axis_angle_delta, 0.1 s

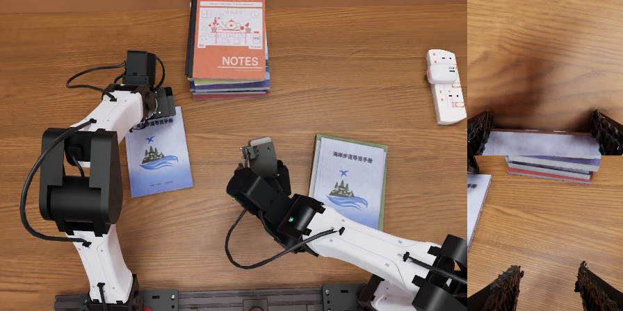R 277 -15 103, 73 16 -67, 22 -97 1, 43. L 464 234 16, 39 10 -91, 18 -98 -4, 80. Camera 32 35 897, 32 -1 -95, -3 -100 0

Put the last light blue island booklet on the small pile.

right rotation: 0.46 0.52 0.72 0.1; gripper: 4.3
left position: 0.5 -0.7 6.9; rotation: -0.09 -1.00 0.01 5.5; gripper: 8.0
